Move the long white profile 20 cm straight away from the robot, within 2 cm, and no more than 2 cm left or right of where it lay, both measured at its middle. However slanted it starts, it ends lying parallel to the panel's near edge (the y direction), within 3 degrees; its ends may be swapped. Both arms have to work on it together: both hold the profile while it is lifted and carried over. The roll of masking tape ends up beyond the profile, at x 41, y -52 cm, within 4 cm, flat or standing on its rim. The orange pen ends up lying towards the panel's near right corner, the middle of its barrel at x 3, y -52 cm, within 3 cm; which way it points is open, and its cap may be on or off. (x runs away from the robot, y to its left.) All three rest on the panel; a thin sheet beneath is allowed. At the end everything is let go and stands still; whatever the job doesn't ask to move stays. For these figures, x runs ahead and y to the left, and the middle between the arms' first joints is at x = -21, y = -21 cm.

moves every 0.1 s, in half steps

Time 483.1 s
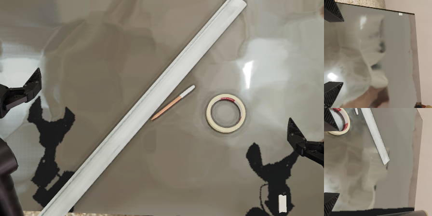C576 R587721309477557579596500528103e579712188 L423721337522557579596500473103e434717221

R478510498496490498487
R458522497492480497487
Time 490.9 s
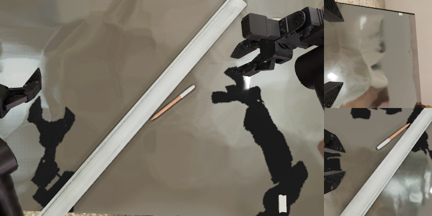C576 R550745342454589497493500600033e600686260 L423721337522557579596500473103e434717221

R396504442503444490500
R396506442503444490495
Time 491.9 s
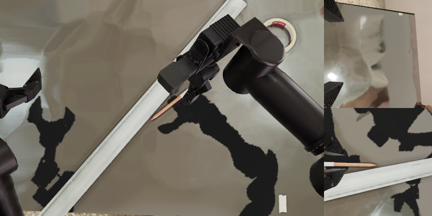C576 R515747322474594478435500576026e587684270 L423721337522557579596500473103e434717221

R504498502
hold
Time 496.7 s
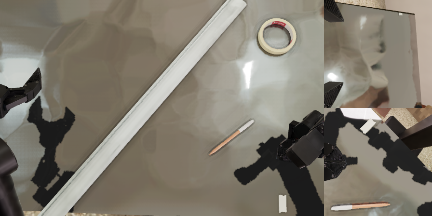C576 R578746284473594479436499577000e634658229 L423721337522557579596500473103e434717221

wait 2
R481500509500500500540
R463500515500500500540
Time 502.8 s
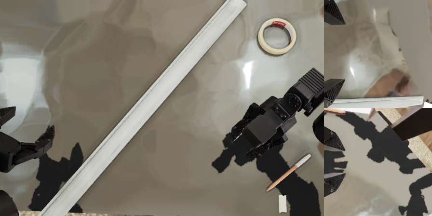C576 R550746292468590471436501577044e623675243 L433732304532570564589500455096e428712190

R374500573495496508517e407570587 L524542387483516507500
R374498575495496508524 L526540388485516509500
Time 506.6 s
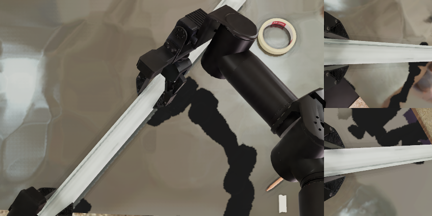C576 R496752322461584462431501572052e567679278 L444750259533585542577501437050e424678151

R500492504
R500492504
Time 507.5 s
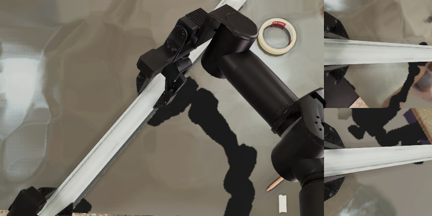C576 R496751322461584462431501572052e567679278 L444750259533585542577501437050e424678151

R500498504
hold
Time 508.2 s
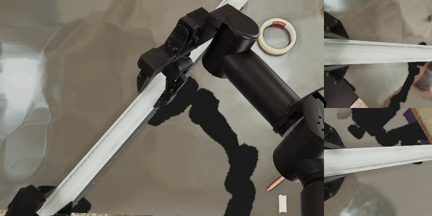C576 R497750322460584462432501573052e569679278 L444749261534584541576501435050e422679153

R523480520500520500490 L480484557500520500490
R530474526500528500490 L472476580498528500490
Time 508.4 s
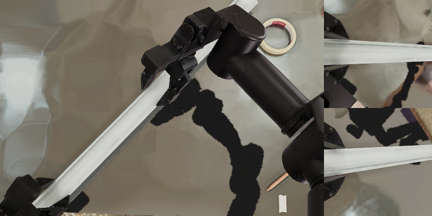C576 R499748324458584465438502578052e574679277 L442748266538585537571499429050e414684161

R536472535502534502490 L466472610502534502490
R537478537502538502490 L465476624504538502490
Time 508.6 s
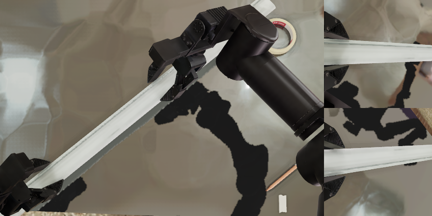C576 R503746327454584470448502585052e580679276 L439746277542585532561500421050e404689174

R536486535502540500490 L466484632504540500490
R536494531502540500490 L470488634502540502490
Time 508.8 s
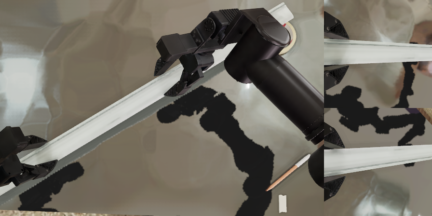C576 R506744330450584477461501592052e586680274 L436745290547585526549500413050e395690190

R530498526502540500490 L474490634502538502490
R526498524502540500490 L478490635502538502490
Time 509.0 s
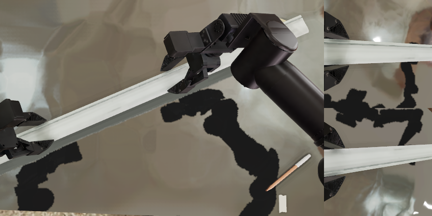C576 R509744332448584485475501597052e590681271 L433745302550585519536500407050e389688206

R520498522502540502490 L480492637502538502490
R516498521502540502490 L484488639502538500490
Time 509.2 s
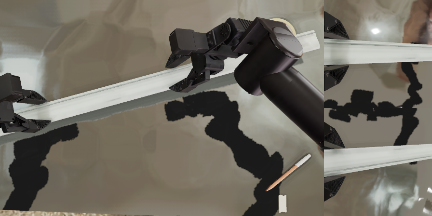C576 R511744334446584491485501599052e593682269 L432746312551585514526500404050e387687218

R513502519500536500490 L488490632502536500490
R511506521502532500490 L497492626504532500490
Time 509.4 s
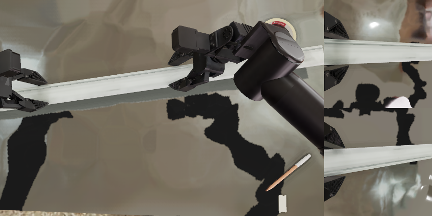C576 R511745336445584500501501600052e594684267 L430746327553585505510499400050e392687237

R509526515502524500490 L503512600504524500490
R507546509500518500490 L504528577502516498490
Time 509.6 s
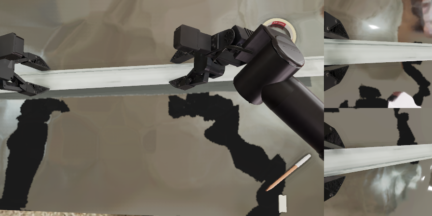C576 R512747338445584505509500600052e594685266 L430749335553585501502500400050e398687248

R504554502498510500490 L503538542500508500490
R502554498 L503538520
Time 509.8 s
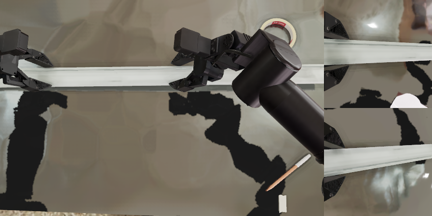C576 R513752339445584506512501599052e593687265 L431753338553585499499500400050e402687254

R500542498 L501528510
R500534494 L500522506
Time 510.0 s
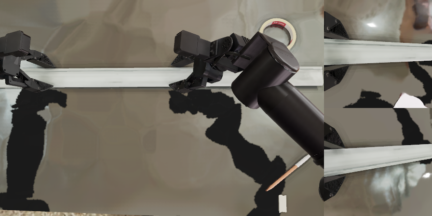C576 R513755339445583506513501599052e592688264 L431756339553585499499500400050e403688255

R500520496500500498527 L500508506502500500527e499492508
R498510494500500498527 L500504502500500500527e496492504
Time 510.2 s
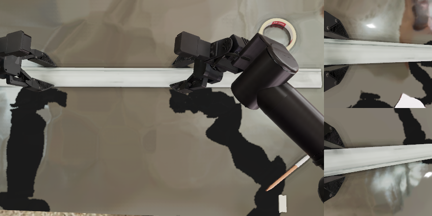C576 R513756339446584507513500599060e592689264 L431757339553585500499500400058e403687255

R496504494500500500523 L496502500500500500523
R495504492500498500510 L502498504502500500510
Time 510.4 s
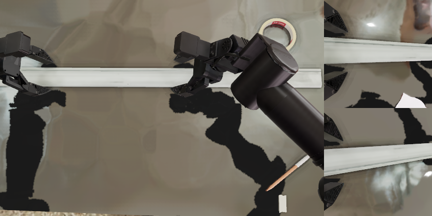C576 R513756339446584508514500599076e592689264 L430757339553585500499500400074e403687255

R497506492 L502498504
R495506492 L502498502
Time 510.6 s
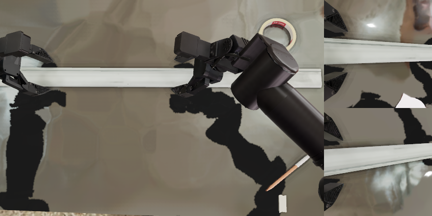C576 R513756339446584508514500599077e592689264 L430757339553585500499500400075e403687255

R496506494
R496504496
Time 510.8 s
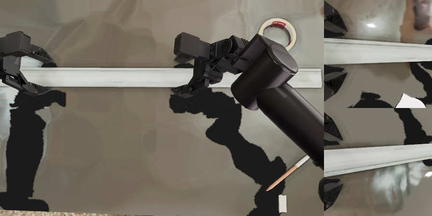C576 R513757339446584507513500599077e592689264 L430757339553585500499500400075e403687255

R496502496
hold
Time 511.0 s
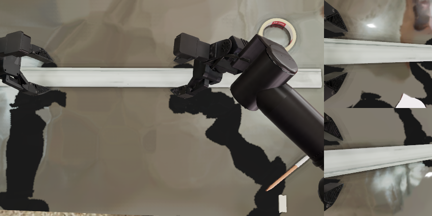C576 R513757339446584507513500599077e592689264 L430757339553585500499500400075e403687255

hold
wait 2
R502478500 L500478500
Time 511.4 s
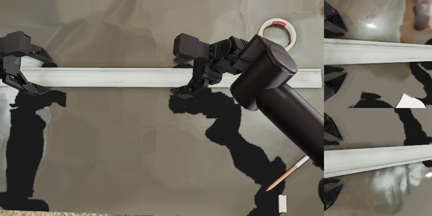C576 R513757338446584507513500599077e592689264 L431757339553585500499501400075e403687255

R502456500 L498456500
R518424503500500502510 L482428503500500500511
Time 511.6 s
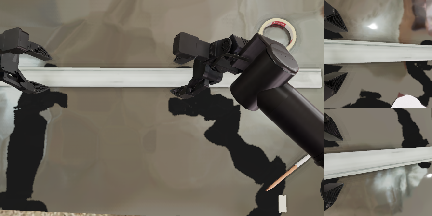C576 R513754337447584506513501599077e593688264 L431753339553585500499500400075e401686254

R534402504502502502510 L466410502500500500511
R535420509504502500516 L466426505502500500517
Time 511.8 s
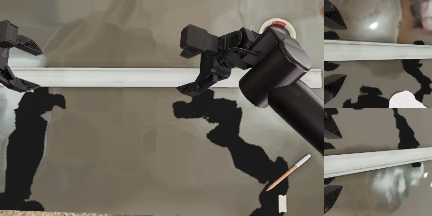C576 R517743337446584506513501599086e598685264 L427743339553585499499500400085e398683254

R524448506502500500512 L473450506502500500512
R512476501500500500507 L488478503500500500508e486480501
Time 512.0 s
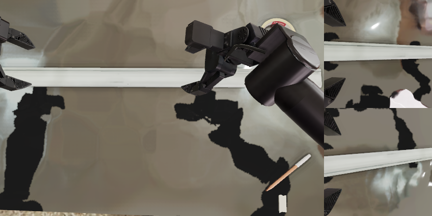C576 R519740337446584506513501599094e599683264 L425739339553585499499500400093e397681254

R506488504 L496490504e490486499
R502494502 L494498500
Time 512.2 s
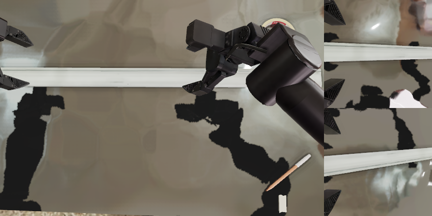C576 R519739337446584506513500599095e600683264 L424738339553585499499500400095e396680254

R502494502
R502494504
R502494504
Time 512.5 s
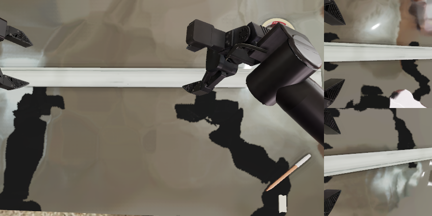C576 R519739337446584506513501599095e600683264 L424738339553585499499500400095e396680254

R502496502
hold
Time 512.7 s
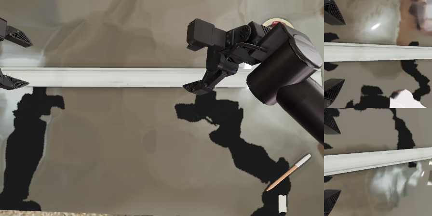C576 R519739337446584507513500599095e600682264 L424738339553585499499500400095e396680254

hold
hold
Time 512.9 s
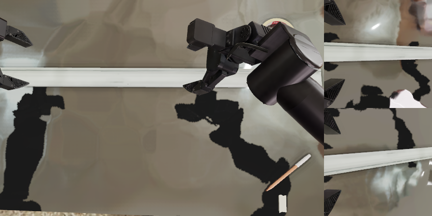C576 R519738338446584507513500599095e600682264 L424738339553585499499500400095e396680254

hold
hold
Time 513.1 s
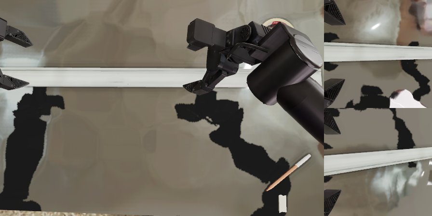C576 R519738338446584507513500599095e600682264 L424738339553585499499500400095e396680254

hold
hold
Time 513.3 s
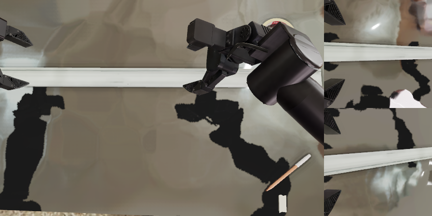C576 R519738337446584507513500599095e600682264 L424738339553585499499500400095e396680254

hold
hold
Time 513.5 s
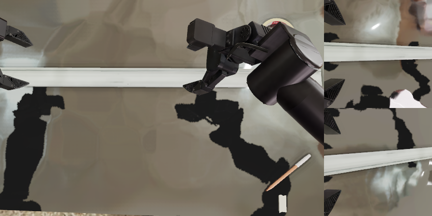C576 R519738337446584507513500599095e600682264 L424738339553585499499500400095e396680254

hold
hold
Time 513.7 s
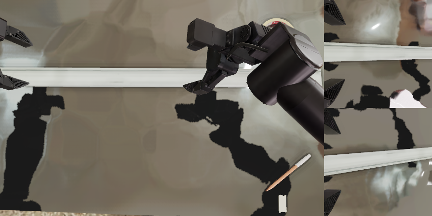C576 R519738337446584507513500599095e600682264 L424738339553585499499500400095e396680254

done
